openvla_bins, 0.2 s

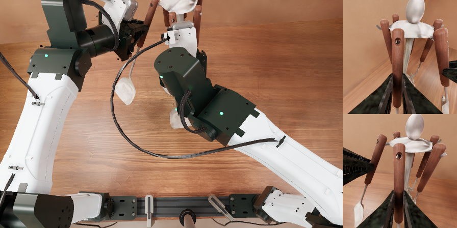R 12 -155 519, -14 -75 64, 99 -16 2, 16. L -70 -211 535, 71 -45 54, 65 71 -27, 16. Camera 786, -4 -33 -94

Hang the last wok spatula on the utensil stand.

128 123 133 147 124 129 0 133 126 132 141 141 123 0
